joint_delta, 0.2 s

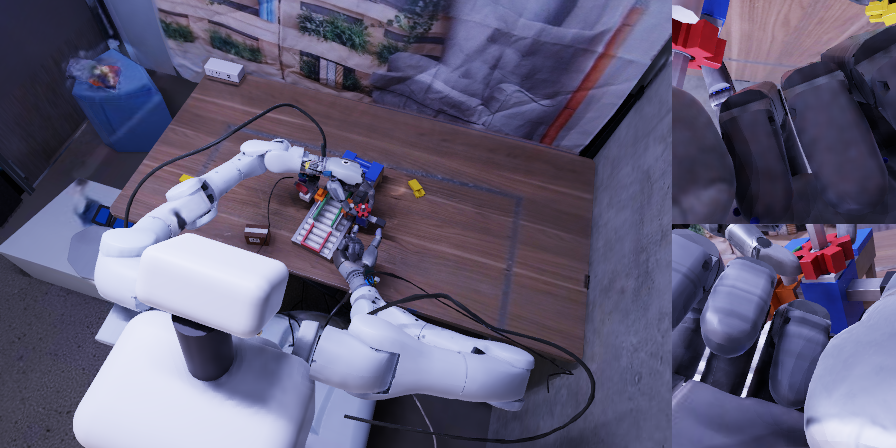R joints -19 -70 -95 -135 -172 28 34, 462 -99 119, 96 2 29, -13 -87 48, 65, tips -59 -126 242, -54 -204 242, -19 -136 143, 4 -133 146, 21 -137 140. L joints 6 18 53 -38 23 -63 -17, 519 -67 124, -26 -42 -87, 71 -70 12, 34, tips -82 144 216, -83 190 217, -35 142 113, -14 142 110, 7 145 107. Camera -170 -242 1221, 48 18 -86, 34 -94 0

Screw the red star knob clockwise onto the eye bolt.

R500500500500500500500501t500500500i500500500m500500500 L498498502506503497504520t496492501i497506500m500500500
